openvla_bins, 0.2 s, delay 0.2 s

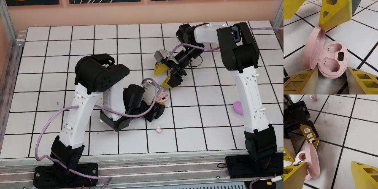R 72 -60 1493, -74 63 24, -36 -67 65, 64. L 55 27 1479, 60 -22 77, 74 50 -44, 36. Camera 1124, 0 -67 -74

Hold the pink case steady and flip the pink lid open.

128 128 128 129 128 128 177 127 128 129 129 127 127 70
